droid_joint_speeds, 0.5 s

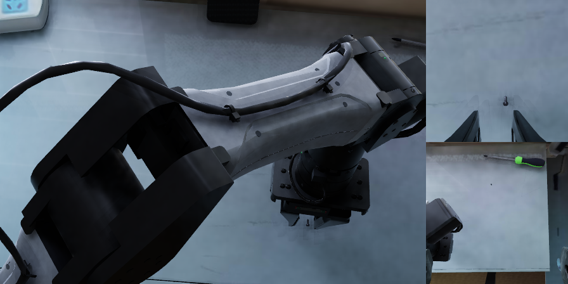R joints -12 77 98 -85 -6 -11, 272 -273 318, 46 1 -89, 1 -100 -1, 98. L joints -53 133 106 -72 8 -49, 227 -108 28, -20 4 -98, -6 -100 -3, 27. Camera 2 0 718, 41 1 -91, 8 -100 3

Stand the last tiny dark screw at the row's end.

[0.00, 0.00, 0.00, 0.00, 0.00, 0.00, 0.00, -0.01, 0.02, -0.06, 0.07, 0.01, 0.00, 0.72]
